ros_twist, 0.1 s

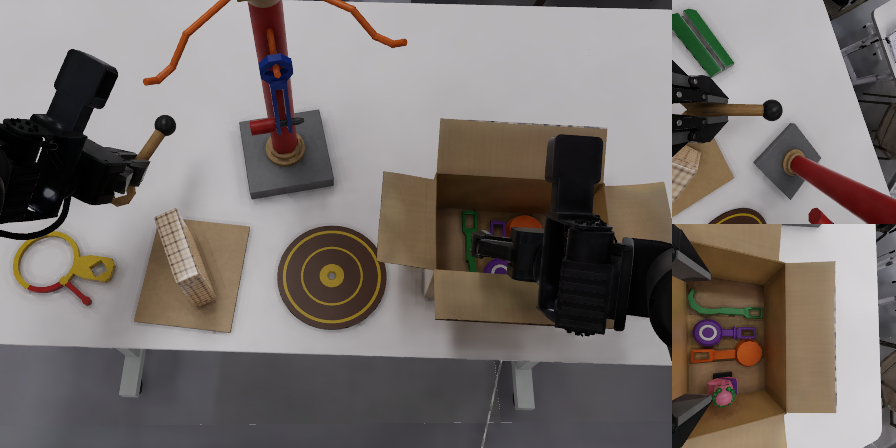R 458 -173 121, 50 1 -86, 2 -100 0, 107. L 516 327 130, 50 -23 -84, -43 -90 -1, 14. Camera 137 33 861, 40 4 -91, 9 -100 0

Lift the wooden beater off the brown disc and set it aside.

right_twist: {linear: {x: 0.000, y: 0.000, z: 0.000}, angular: {x: 0.00, y: 0.00, z: 0.00}}
right_gripper: {position: 0.106}
left_twist: {linear: {x: 0.024, y: 0.048, z: -0.143}, angular: {x: 0.01, y: 0.07, z: -0.10}}
left_gripper: {position: 0.000}
